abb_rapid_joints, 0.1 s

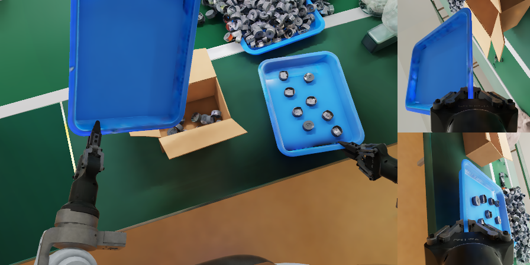R joints -118 53 57 112 -35 27 -24, 325 -366 61, 73 37 -57, 63 -6 77, 9. L joints 105 -41 -25 -133 85 18 10, 444 189 250, 95 -30 -12, 4 48 -88, 11. Camera 93 67 993, 36 -9 -93, -26 -97 0
T_ROB_R: MoveAbsJ [-118.2,52.5,57.2,111.5,-34.8,26.8,-24.1], vmax, fine, tool0;
T_ROB_R: g_MoveTo 8.8;
T_ROB_L: MoveAbsJ [105.1,-41.4,-24.7,-132.7,84.5,17.6,9.7], vmax, fine, tool0;
T_ROB_L: g_MoveTo 11.1;

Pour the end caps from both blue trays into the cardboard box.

T_ROB_R: MoveAbsJ [-118.8,50.4,59.7,116.5,-33.1,24.8,-25.9], vmax, fine, tool0;
T_ROB_R: g_MoveTo 0.0;
T_ROB_L: MoveAbsJ [122.3,-40.6,-42.6,-137.2,67.4,13.7,8.2], vmax, fine, tool0;
T_ROB_L: g_MoveTo 0.0;
